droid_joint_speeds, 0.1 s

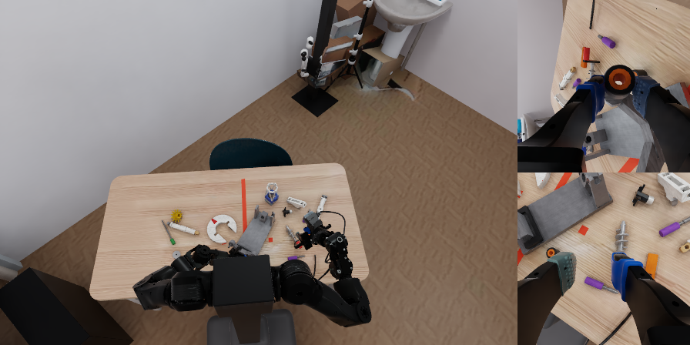R joints -35 53 32 115 66 26 -46, 220 -222 207, 48 42 -77, 48 -86 -17, 32. L joints -17 -47 59 102 58 -14 -38, 143 -1 131, -4 -86 -51, -32 49 -81, 25. Camera -162 -38 1334, 50 -3 -86, -8 -100 -1

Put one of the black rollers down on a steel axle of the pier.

[0.00, 0.00, 0.00, 0.00, 0.00, 0.00, 0.00, 0.67, -0.06, 0.07, 0.01, -0.10, 0.01, 0.00, -0.05, 1.00]
